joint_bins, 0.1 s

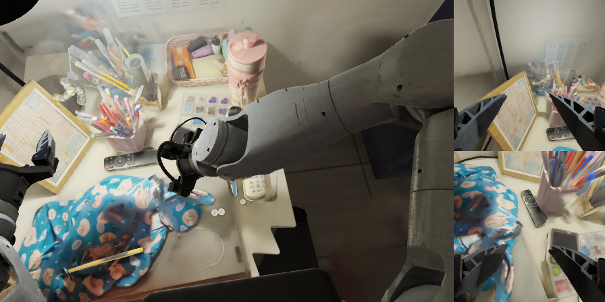R joints 8 -71 -39 -109 101 19 -20, 355 83 81, 24 46 -85, 93 -36 6, 78. L joints 113 -83 -127 -136 -10 45 -31, 393 351 244, 94 -3 -34, -4 -100 0, 78. Camera 82 5 827, 37 -5 -93, -13 -99 0

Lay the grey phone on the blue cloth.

130 125 129 135 136 136 124 255 128 128 128 128 128 128 128 255
